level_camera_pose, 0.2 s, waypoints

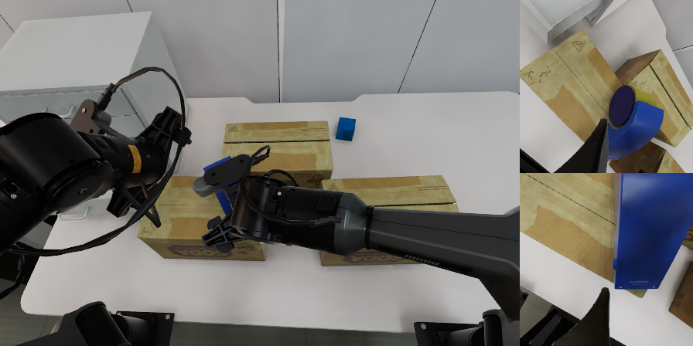R -56 476 202, -17 93 33, 89 -1 46, 80. L -170 358 253, 5 83 56, 57 -49 66, 81. Camera 705, -6 84 53, 100 8 0
R486619300483593533589499546080 L457589313505583556557451566081

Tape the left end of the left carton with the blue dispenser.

R485621301486594530589499546082 L458589313505582556557451566082
